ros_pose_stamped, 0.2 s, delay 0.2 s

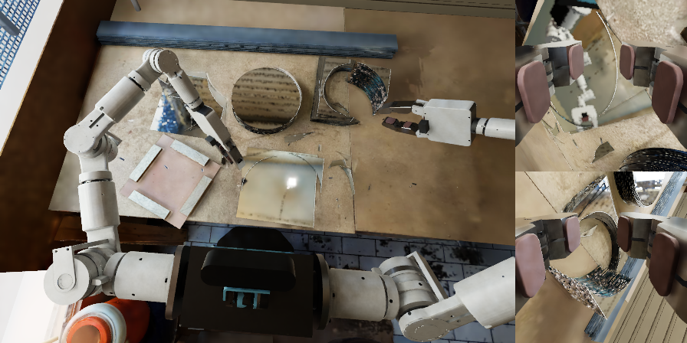R 623 -458 198, 44 63 -64, 40 50 77, 51. L 418 95 98, -37 -44 -82, 55 60 -57, 50. Camera 68 -9 1088, 31 2 -95, 8 -100 1
right_pose: {position: {x: 0.6233, y: -0.4582, z: 0.1983}, orientation: {x: 0.288, y: 0.859, z: 0.407, w: 0.121}}
right_gripper: {position: 0.0508}
left_pose: {position: {x: 0.4177, y: 0.0950, z: 0.0983}, orientation: {x: -0.342, y: -0.890, z: 0.285, w: 0.098}}
left_gripper: {position: 0.0503}

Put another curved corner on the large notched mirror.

right_pose: {position: {x: 0.6233, y: -0.4581, z: 0.1983}, orientation: {x: 0.288, y: 0.859, z: 0.407, w: 0.121}}
right_gripper: {position: 0.0503}
left_pose: {position: {x: 0.4233, y: 0.0747, z: 0.0837}, orientation: {x: -0.338, y: -0.879, z: 0.319, w: 0.109}}
left_gripper: {position: 0.0496}
